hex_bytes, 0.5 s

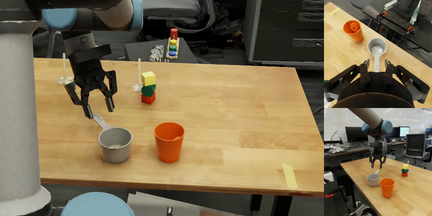R -159 656 926, 27 87 -42, -84 -1 -55, 50. Camera 757, 0 58 82, 100 0 0

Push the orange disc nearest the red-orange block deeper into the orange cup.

81D7FF7CF800800800697
